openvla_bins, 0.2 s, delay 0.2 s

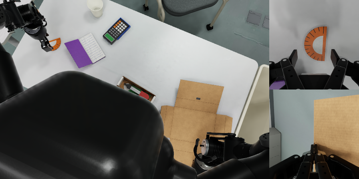R 245 397 905, -11 76 64, 12 -63 76, 3. L -420 -232 1047, 0 17 99, -35 -92 16, 71. Camera 1047, 0 -16 -99

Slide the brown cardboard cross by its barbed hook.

128 128 128 127 129 128 71 128 128 128 128 128 128 210
